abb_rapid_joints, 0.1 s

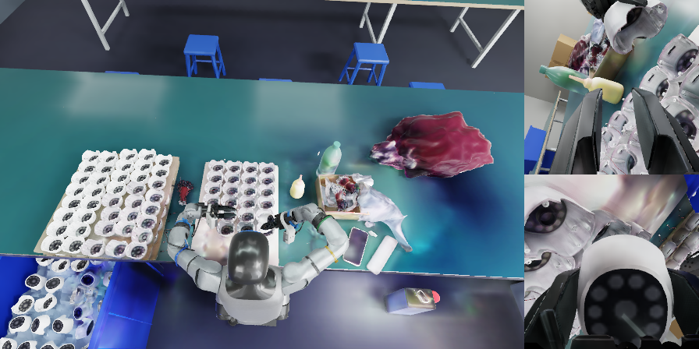R joints -91 -72 84 -5 -56 -51 -18, 242 -51 123, -2 73 -69, -53 57 62, 61. L joints -55 61 -61 39 -44 -80 -55, 280 89 155, 5 -99 -10, -49 6 -87, 21. Camera -192 -15 1181, 54 0 -84, 3 -100 3
T_ROB_R: MoveAbsJ [-90.8,-72.1,84.0,-5.4,-56.3,-50.5,-18.4], vmax, fine, tool0;
T_ROB_R: g_MoveTo 60.8;
T_ROB_L: MoveAbsJ [-54.8,61.4,-60.6,39.3,-43.6,-80.4,-54.6], vmax, fine, tool0;
T_ROB_L: g_MoveTo 21.0;

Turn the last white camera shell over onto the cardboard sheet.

T_ROB_R: MoveAbsJ [-90.0,-69.3,82.5,-4.5,-61.8,-47.0,-23.5], vmax, fine, tool0;
T_ROB_R: g_MoveTo 54.2;
T_ROB_L: MoveAbsJ [-52.0,59.7,-59.1,39.3,-42.4,-80.6,-50.2], vmax, fine, tool0;
T_ROB_L: g_MoveTo 21.3;
